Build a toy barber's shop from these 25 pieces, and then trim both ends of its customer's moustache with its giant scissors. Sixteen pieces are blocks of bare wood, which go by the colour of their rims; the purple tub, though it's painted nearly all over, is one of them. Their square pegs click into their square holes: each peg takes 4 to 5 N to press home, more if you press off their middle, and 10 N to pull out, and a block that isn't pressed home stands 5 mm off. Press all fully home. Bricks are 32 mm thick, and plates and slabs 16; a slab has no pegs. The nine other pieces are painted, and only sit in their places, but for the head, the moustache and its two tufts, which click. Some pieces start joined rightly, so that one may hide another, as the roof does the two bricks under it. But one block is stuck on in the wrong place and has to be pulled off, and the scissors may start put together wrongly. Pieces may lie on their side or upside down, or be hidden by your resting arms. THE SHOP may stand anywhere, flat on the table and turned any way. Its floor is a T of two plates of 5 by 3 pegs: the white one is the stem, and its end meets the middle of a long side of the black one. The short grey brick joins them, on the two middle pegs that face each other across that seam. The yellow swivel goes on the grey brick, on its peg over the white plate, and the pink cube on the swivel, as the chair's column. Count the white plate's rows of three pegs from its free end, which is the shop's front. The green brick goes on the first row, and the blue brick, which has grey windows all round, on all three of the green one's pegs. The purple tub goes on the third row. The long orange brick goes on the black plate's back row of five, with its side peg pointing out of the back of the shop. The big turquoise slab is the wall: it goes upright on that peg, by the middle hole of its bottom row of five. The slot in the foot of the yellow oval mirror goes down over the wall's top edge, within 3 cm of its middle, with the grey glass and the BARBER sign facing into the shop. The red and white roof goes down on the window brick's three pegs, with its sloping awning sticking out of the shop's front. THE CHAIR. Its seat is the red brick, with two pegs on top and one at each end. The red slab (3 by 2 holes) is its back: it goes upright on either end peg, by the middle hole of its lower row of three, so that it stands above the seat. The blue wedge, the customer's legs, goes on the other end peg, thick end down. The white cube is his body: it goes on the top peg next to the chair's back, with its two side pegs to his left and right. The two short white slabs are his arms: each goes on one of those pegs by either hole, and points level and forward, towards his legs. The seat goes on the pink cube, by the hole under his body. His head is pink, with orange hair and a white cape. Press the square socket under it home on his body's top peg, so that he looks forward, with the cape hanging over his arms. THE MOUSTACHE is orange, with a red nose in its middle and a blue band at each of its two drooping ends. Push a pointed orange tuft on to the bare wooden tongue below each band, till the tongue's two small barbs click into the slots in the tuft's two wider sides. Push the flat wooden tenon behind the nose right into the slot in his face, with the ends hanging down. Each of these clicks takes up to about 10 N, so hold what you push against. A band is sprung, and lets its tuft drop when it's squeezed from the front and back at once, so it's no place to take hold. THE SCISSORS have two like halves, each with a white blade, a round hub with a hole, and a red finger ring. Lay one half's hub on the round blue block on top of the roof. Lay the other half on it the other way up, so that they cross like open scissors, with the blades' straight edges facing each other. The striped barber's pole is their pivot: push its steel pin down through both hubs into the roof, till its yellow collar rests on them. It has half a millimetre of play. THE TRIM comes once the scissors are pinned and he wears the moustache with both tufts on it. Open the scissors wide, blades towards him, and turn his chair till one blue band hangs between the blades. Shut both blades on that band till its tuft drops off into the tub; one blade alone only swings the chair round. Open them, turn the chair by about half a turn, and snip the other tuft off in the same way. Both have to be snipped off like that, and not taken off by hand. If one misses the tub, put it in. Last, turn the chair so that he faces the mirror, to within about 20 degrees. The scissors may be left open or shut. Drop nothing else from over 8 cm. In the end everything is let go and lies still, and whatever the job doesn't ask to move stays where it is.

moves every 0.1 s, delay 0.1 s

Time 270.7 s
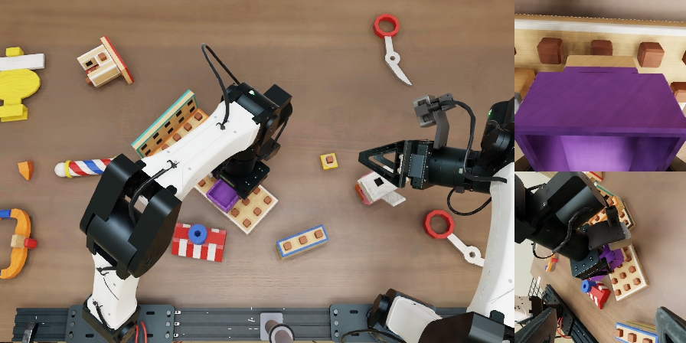C572 R546661309420549535559575530065 L491709308483596479577499436052

L502507503
L501506502
L500505501
L500505500
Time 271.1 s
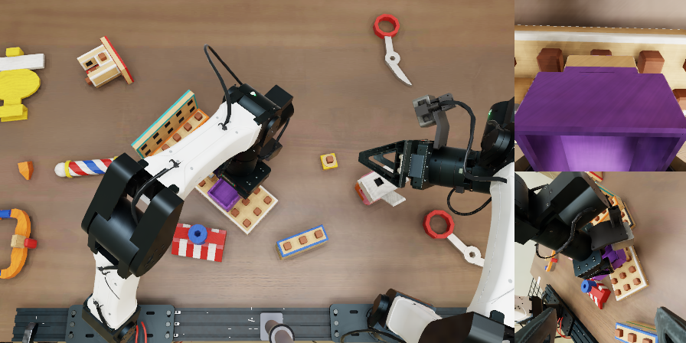C572 R546661309420549535559575530065 L491710309483597481575500434052

L500504500
L500504500
L500504500
L500504500
L499504500
L500503500
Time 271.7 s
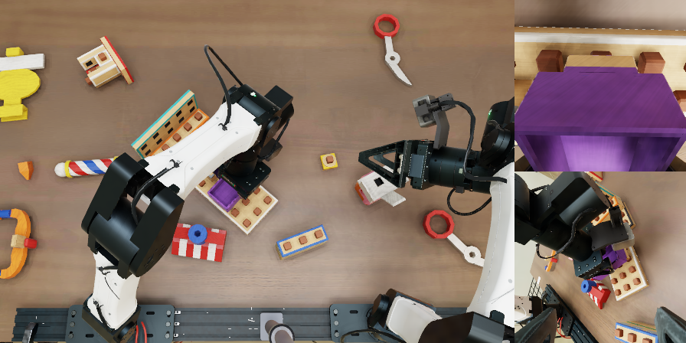C572 R546661309420549535559575530065 L491710309483597481575500434052

hold
hold
hold
L500502500
L500504500500501501490
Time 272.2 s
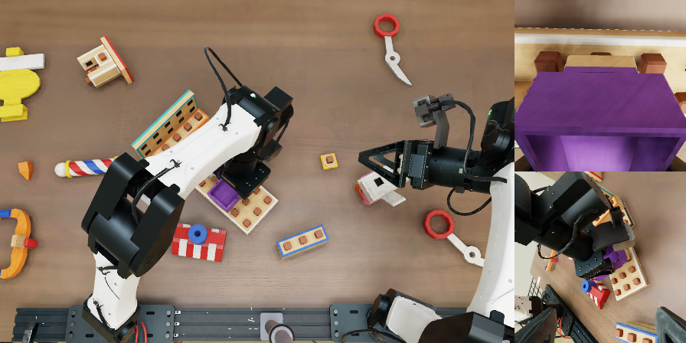C572 R546661309420549535559575530065 L491711309483597481575500434052

L500505500
L500506500501502501490
L500504500
L500503500
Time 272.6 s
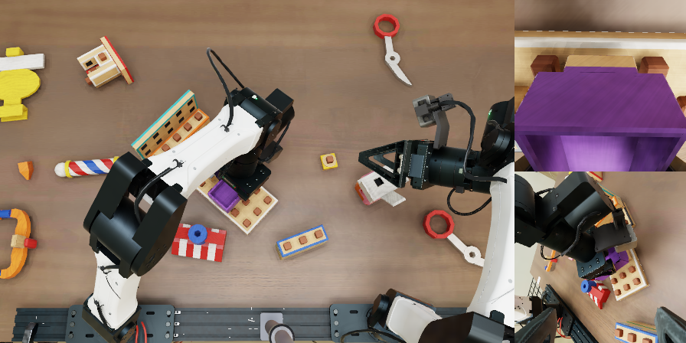C572 R546661309420549535559575530065 L491712309482597481574500433052

hold
hold
hold
hold
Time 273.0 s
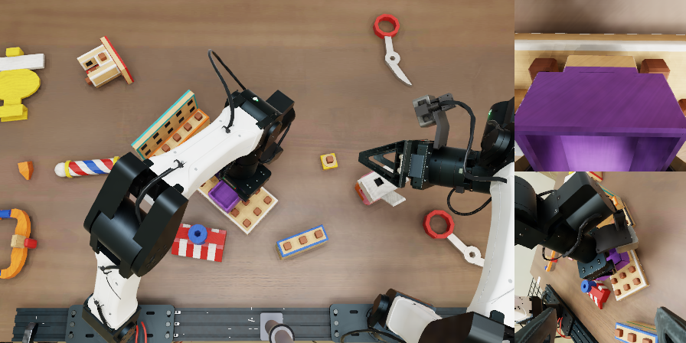C572 R546661309420549535559575530065 L492712309482597482574501433052

hold
L499500500
L499501500
L499502500
L499502501
L500502501
L500503501
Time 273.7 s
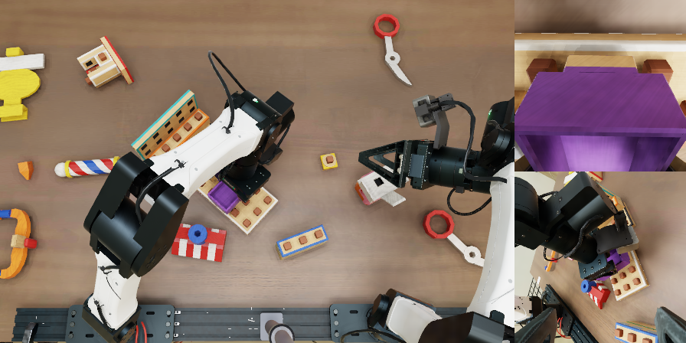C572 R546661309420549535559575530065 L491713309482597482574501432052

L500504500
L500505501
L500506501
L500505501
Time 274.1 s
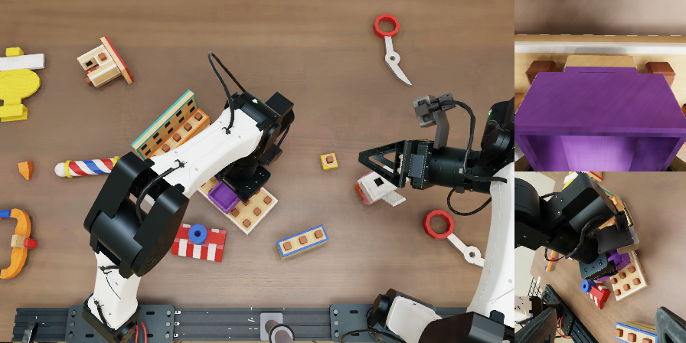C572 R546661309420549535559575530065 L491714309482597482574501432052

L500505500
L500504500
L500504501
L500504500
L500503500
L500504500
L500503500
L500503501
L500503501
L500503500
L500503500
L500503501
L500503501
L500503500
L500503500
L501510501
L501516502
L501524506502500501490
L500531510503500502490
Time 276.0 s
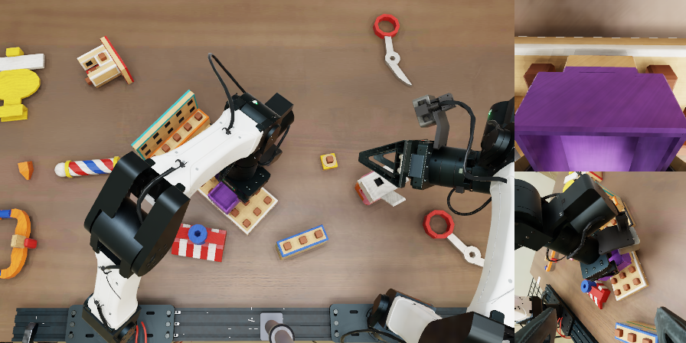C572 R546661309420549535559575530065 L491714309482597482574501432052

L504535511503500500490
L509537512503500497490
L510535509501500496490
L511534504499500495490
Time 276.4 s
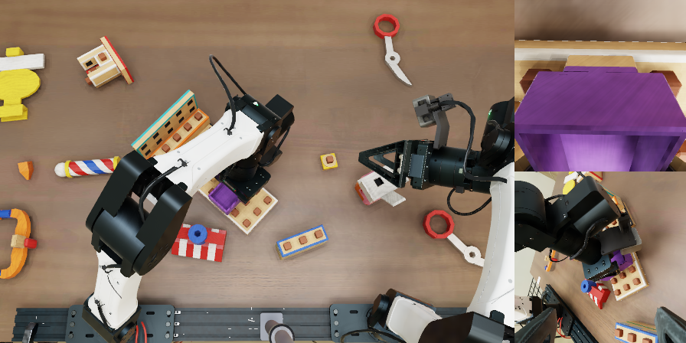C572 R546661309420549535559575530065 L491716309482597483574502432052

L507534500497500497490
L503534496495500499490
L499534495495500501490
L495533494495500504490
L494533498497500505490
L493533501499500505490
L498534501499500502490
L503534502499500500490
L501516501
L499499499
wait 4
R500499500 L500500500500500500514
L500500500500500500512
L500500500500500500510
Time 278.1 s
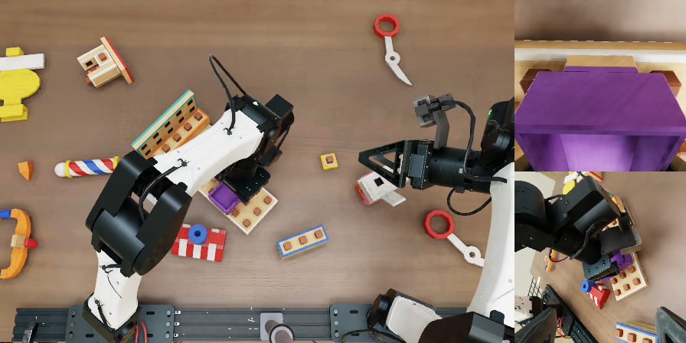C572 R546661309420549535559575530065 L491716309482597482574502432058

hold
R499509503500500495500 L501485501499499501500
R499519505499499489500 L502470502
R499521506499499488500 L502466503499498502500
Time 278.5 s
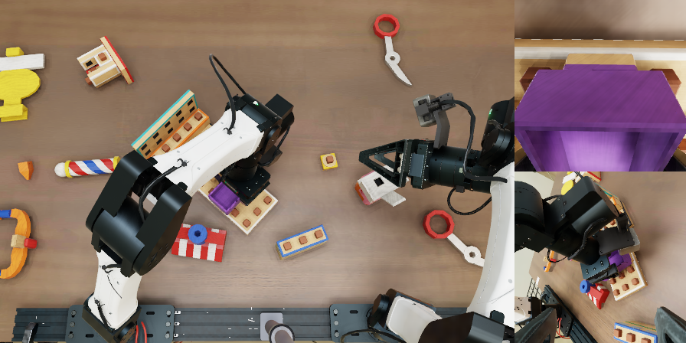C572 R546662309421551535561573530065 L491714309482597482574501432063

R498526506497499487500 L493462501500495501500
R499528508495500486500 L481461497500492501500
R499530509494501485500 L474457497501490500500
R500532511494501484500 L466460500506485497500
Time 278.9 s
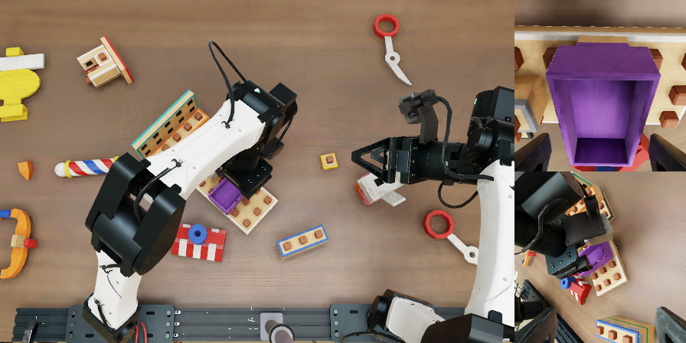C572 R545668311428561532569566529065 L491707310481596481574501433063

R501535512493502483500 L458467499509482496500
R501534512493502483500 L457479496509482496500
R502530513495502483500 L459488496509482496500
R502526516496503483500 L461493498510483496500
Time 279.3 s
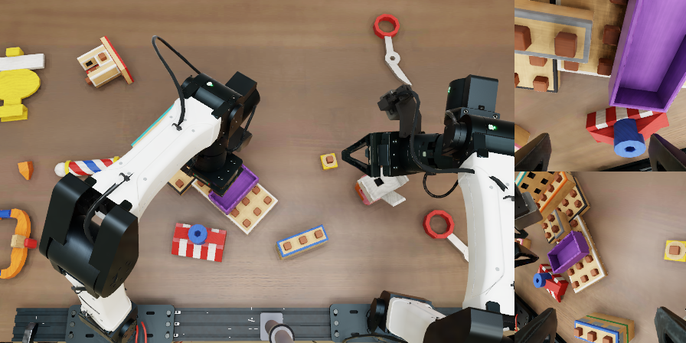C572 R544676315438573527578557526065 L478699308486597482584502446063

R503524518498503482500 L461495498510483496500
R502524517497502482500 L460494499511483496500
R502524516497502482500 L460494499511483496500
R502524515497502482500 L459495499511484497500
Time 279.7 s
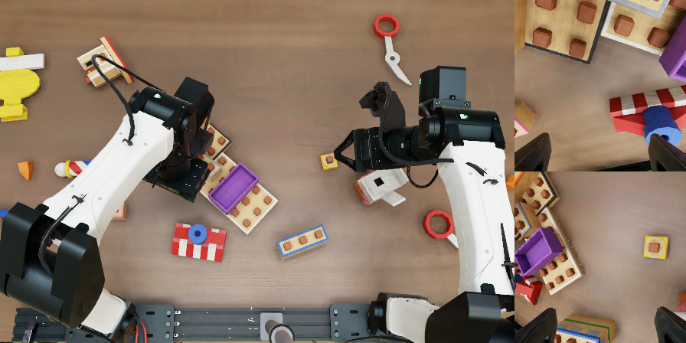C572 R543683318450584522586545523065 L464699305491598485592503460063

R502525514496502482500 L459496498510484497500
R502525514496502482500 L459497498510484496500
R502524514496502483500 L461498498510485496500
R502525514496501482500 L462502497510486497500
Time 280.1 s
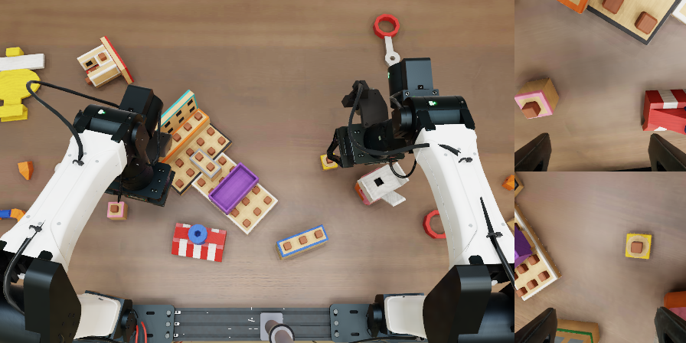C572 R542691320464592516592532520065 L449699302495599489598503479063

R502526513496501481500 L463505498510487497500
R502523512497501482500 L469506499509489498500
R503523510496501482500 L474511502509491498500
R504521510496501483500 L480514505509494498500
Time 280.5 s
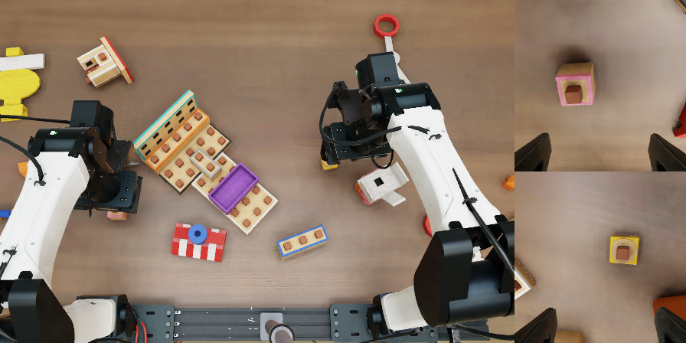C572 R542698323478597509596520520065 L438702299497600492600502493063

R504518509497501485500 L484513506508495498500
R503518506497501487500 L490511509508497499500
R503517505498501488500 L496509511508499499500
R502516506498500489500 L498510509507500499500
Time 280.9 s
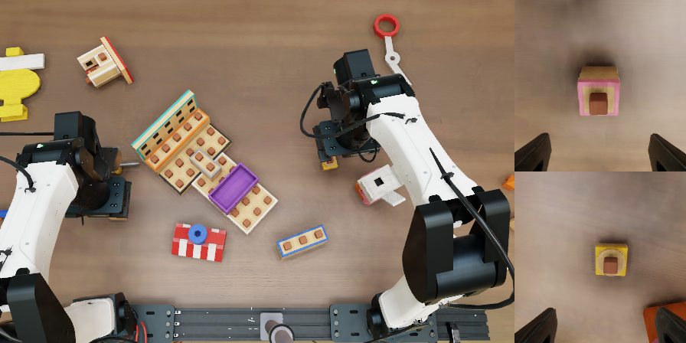C572 R542705325492600504598507519065 L432708298498600495600502499063

R502513505499500491500 L499507508506499499500
R503511504500500494500 L499503508505499499500
R502509503501500496500 L499500508505499499500
R502511503501500497500 L499499507504499499500
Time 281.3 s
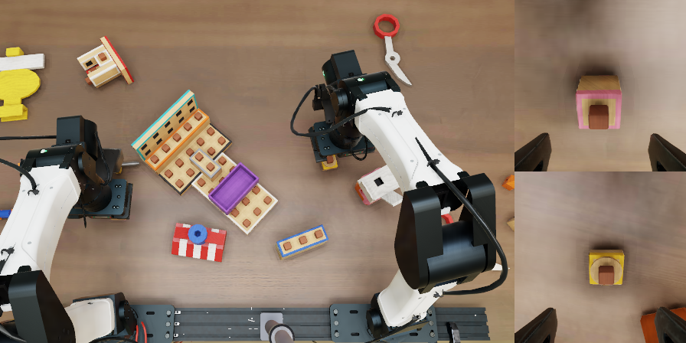C572 R542708326498600502598501519065 L432710299498600497600502499063

R501513501 L499499505503498499500
R501516499 L499499504503498499500
R502514497 L499499504503498499500
R502512496499500497500 L499499504503498499500
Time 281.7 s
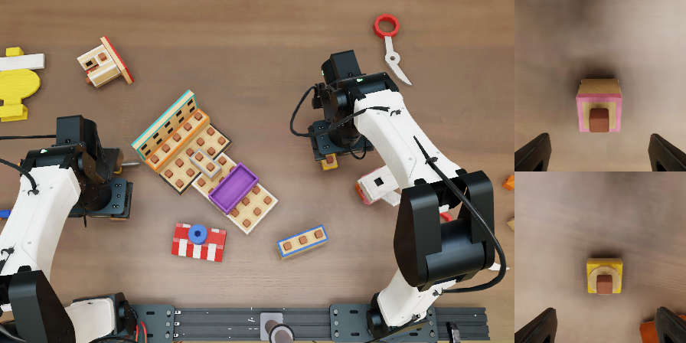C572 R542710327499600504598501519065 L432710299498600498600502498063

R502509496499500497500 L499499504503498499500
R502509496499500497500 L499499504503498499500
R502509495498499497500 L500499503
R502509495498499497500 L500498503
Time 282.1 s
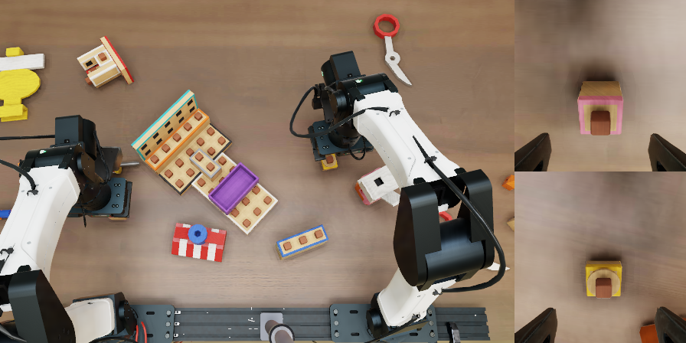C572 R542710328499600504598500518065 L432711299499600499600501499063

R501508495498499497500 L500498502
R501508495498499498500 L500498502
R501508495 L500498501
R501508495 L500498501
R501508495 L500498501
R501508495 L500498501
R501508495 L500498501
R501508495498499498500 L500498501
R501507495 L500498501
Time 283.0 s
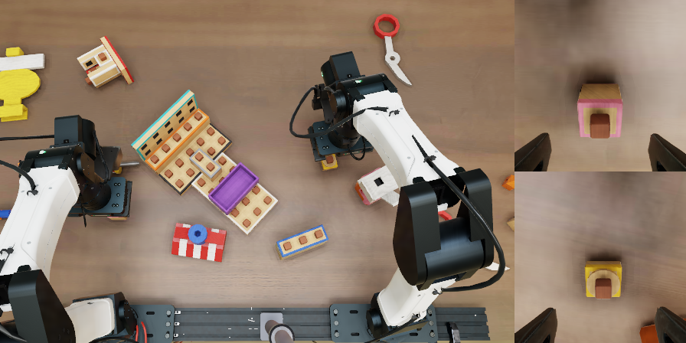C572 R542711327499600503598500519065 L432711300499600500600501500063

R501504497 L500498501
R501502499 L500498501
hold
hold
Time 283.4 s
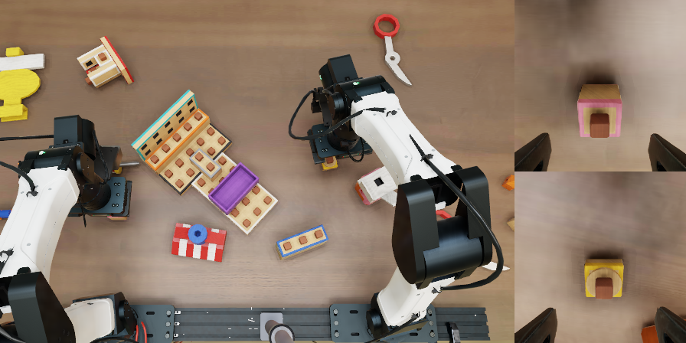C572 R542712327500600502598500519065 L432710300499600500600501500063

hold
hold
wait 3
R499509499 L500508500500500500492
R499516500501500499500 L500515500500499500492
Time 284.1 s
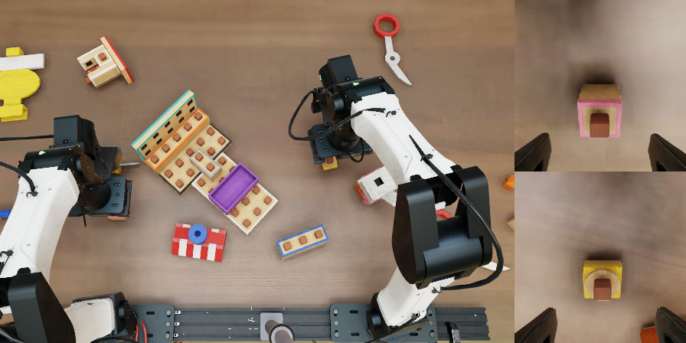C572 R542712327501600503598499519065 L432710300499600501600501500063

R498516500 L500517500500499500495
R499515502 L500518500
R499511505 L500517502
R500511505502501501500 L500518501
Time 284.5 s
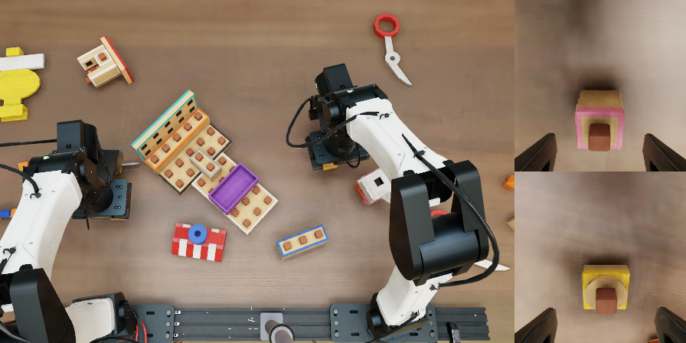C572 R542717325502600501598498520065 L432713300499600502600501501056

R500510505 L500516501
R500508504 L500514500
R500507504501502502500 L500513500
R500507503 L500514499
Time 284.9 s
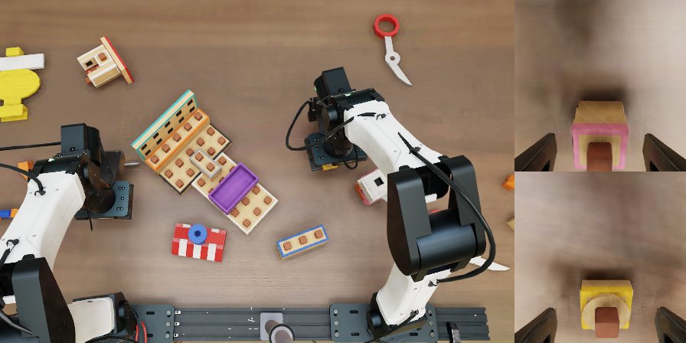C572 R542721326502600503598498520065 L432717300499600502600501501056

R500509502 L500514499
R500506502 L500512499
R500503502 L500508499
R499500502 L500506498
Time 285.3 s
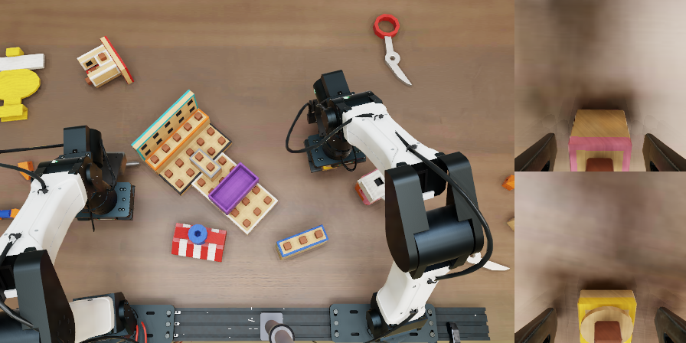C572 R542723326502600503598498520065 L432720301499600502600501501056

L500506497
L501506497
L501506497497500499500
L501506496497500499500
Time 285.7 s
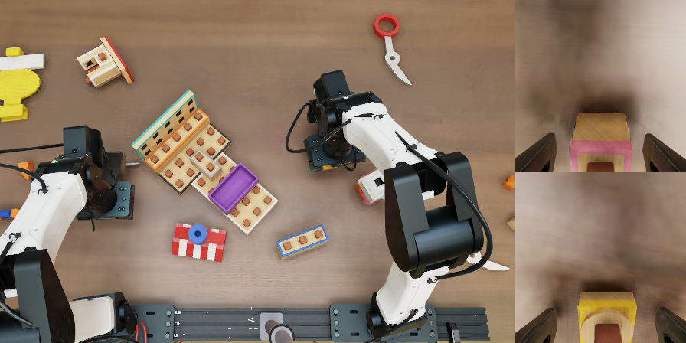C572 R542724327501600503598498520065 L432720301499600503600501501056

L501506496497501499500
L500505497
L501505497
L501505497
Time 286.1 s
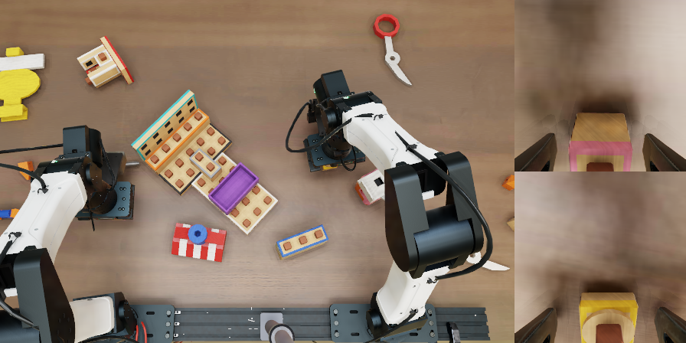C572 R542724327501600503598498519065 L432720301499600503600501502056

L501505497
L501505497
L501505497
L501504497
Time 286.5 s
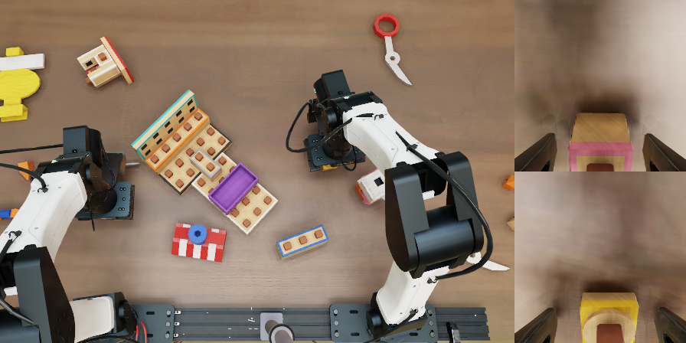C572 R542724327500600503598499519065 L432720301500600502600500502056

L500502498
hold
hold
R500500501500499500460 L500501499500501500460
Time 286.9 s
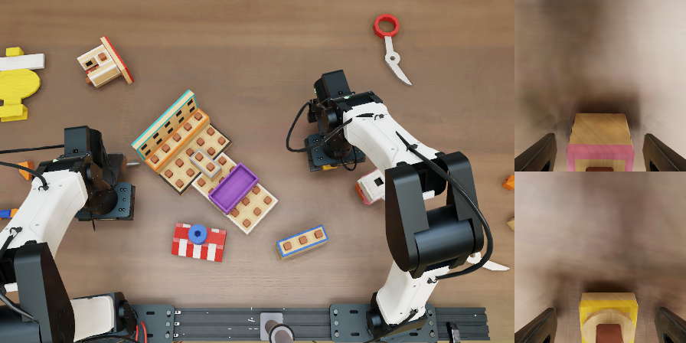C572 R542724327500600503598499519065 L432721300500600501600500502056

R500500501500499500460 L500501499500501500460
R500500501500499500469 L500501499500500500479
R500500501500499500485 L500501499500500500485
R500500501500500500486 L500501499500500500485
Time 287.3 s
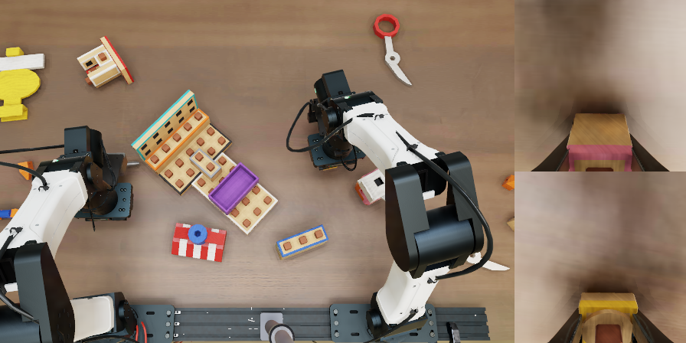C572 R542724327500600503598499519030 L432721300500600501600500501031

R500500501501500500486 L500501499499500500485
hold
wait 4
R500480499 L500485499
R500461499 L500469499
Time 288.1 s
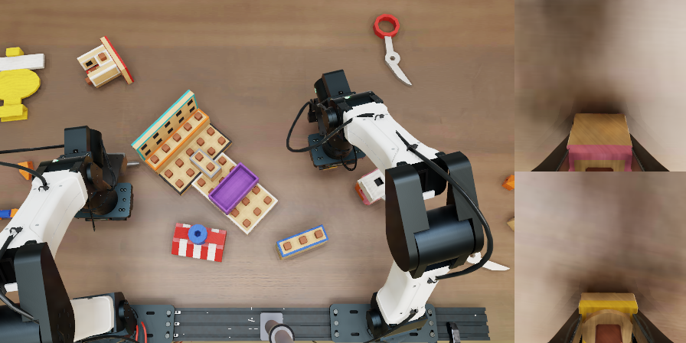C572 R542724327500600503598499519030 L432721300500600501600500501031

R487450499501496498490 L492456493
R474444501504492497490 L483448489
R463456497503489496490 L478455480
R458471491500488496490 L479464475
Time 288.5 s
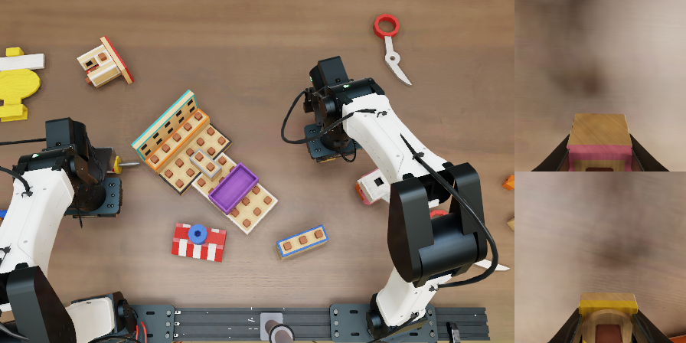C572 R537712328500600506597498523030 L428710300500600502600500504031

R464481491498490496490 L483473475499504500490
R466483494499490496490 L485475479500504500490
R464486496499490496490 L486475483501504500490
R463487496500490497490 L487475487502504501490
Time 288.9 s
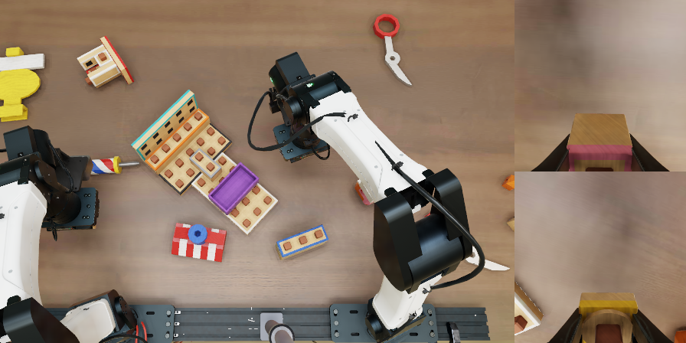C572 R523706326501600507593497536030 L422703292500600499600500505031

R461486497500489497490 L489478489502504501490
R462485497501489497490 L491480491502504501490
R462485498501489497490 L492481492502504501490
R462486496501488498490 L495485496502503501490
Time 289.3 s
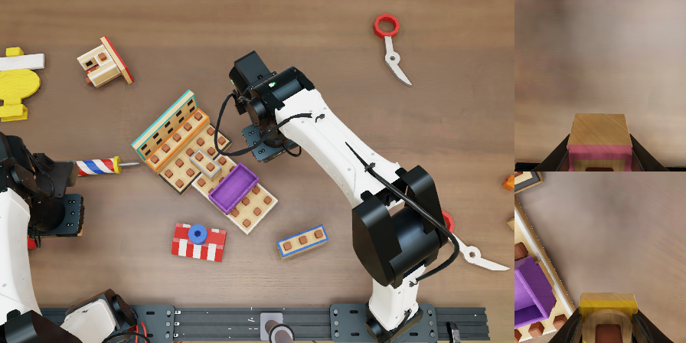C572 R509702326500600508588496548030 L418699289500600499600500504031

R462486495500488497490 L497488498502503501490
R464487495500489497490 L499490500502502501490
R463488495500488497490 L499490501503501501490
R467491494500489497490 L499491502503501502490
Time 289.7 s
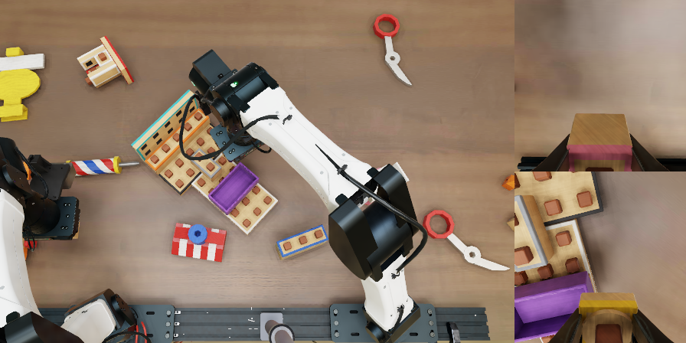C572 R495697326498599510582496558030 L417698287501600498600499502031

R471493494500489497490 L499491502503501502490
R479500493499491497490 L499491503503501502490
R485506493498492497490 L499491502503501502490
R490509494498493498490 L499491503503501502490
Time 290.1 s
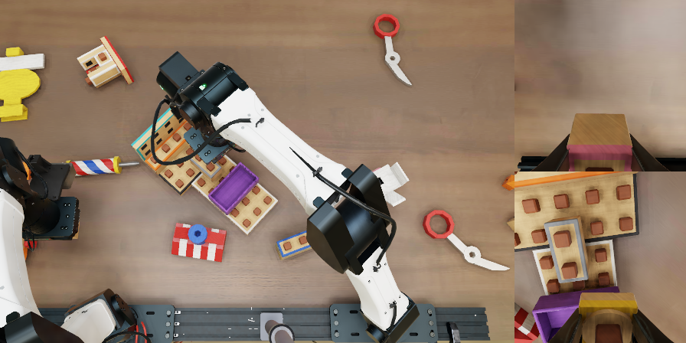C572 R486695325497599511576496564030 L417698287501600498600499502031

R490509495498494498490 L499491503503501502490
R491505496499495499490 L499491503503501502490
R491505497500495500490 L499491503503501502490
R492506497500496500490 L499491503503501502490
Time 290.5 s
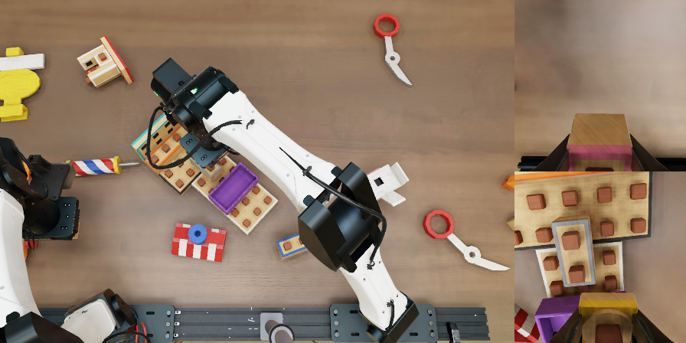C572 R484699323499600508573495568030 L417698287501600498600499502031

R492507497499496501490 L499492502503501502490
R492510496499496500490 L499495501
R493512496498496500490 L499498500
R493510496499496500490
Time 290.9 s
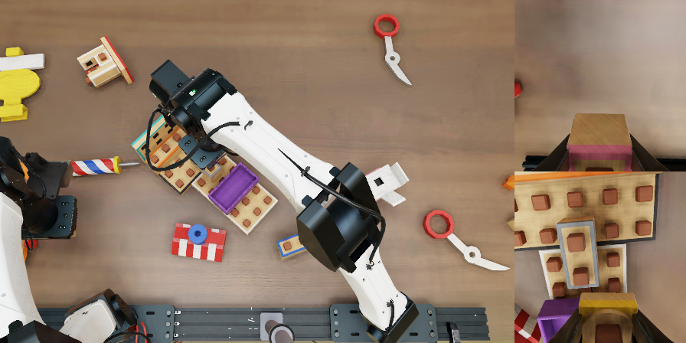C572 R483699323498600508572496569030 L417696288500600501600500501031

R494508496499497500490
R495506497499497500490
R495505497499497500490
R496504497
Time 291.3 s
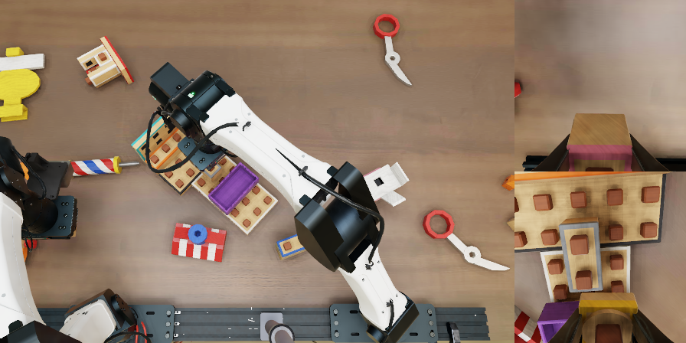C572 R482701323498600507572497570030 L417696288500600501600500501031

R496504497
R496504498
R496504497
R496504497
R496504497
R496504498
R496504497
R497504498
R497503498
R497503499
R497503498
R497503498
R497503498
R497503498
R497503498
R498503499
